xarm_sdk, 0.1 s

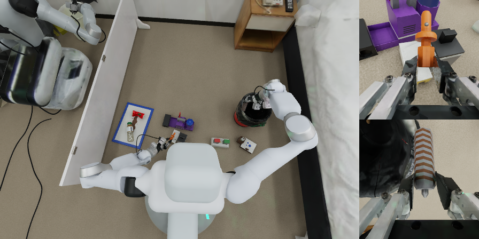R 576 -441 361, 19 19 -96, -8 98 17, 30. L 319 109 133, 59 -58 -56, -62 -77 15, 22. Camera 29 30 1491, 32 1 -95, 5 -100 0
right.set_servo_cartesian([575.9, -441.3, 360.5, 169.8, 11.9, -177.2])
right.set_gripper_position(252)
left.set_servo_cartesian([319.2, 109.1, 133.3, 165.3, -54.5, -26.6])
left.set_gripper_position(182)

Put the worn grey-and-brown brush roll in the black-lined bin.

right.set_servo_cartesian([599.2, -507.1, 366.5, 176.1, 13.0, -175.7])
right.set_gripper_position(0)
left.set_servo_cartesian([319.1, 108.9, 133.5, 165.3, -54.5, -26.6])
left.set_gripper_position(0)
